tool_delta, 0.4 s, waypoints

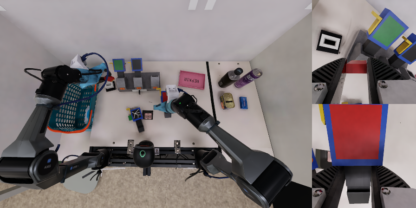R 58 587 151, -15 96 22, 99 14 9, 36. L -274 521 304, 17 86 49, 81 -41 43, 30. Camera 698, -1 96 28, 100 1 0

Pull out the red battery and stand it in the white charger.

R500500500500500500464 L523447556533500542470
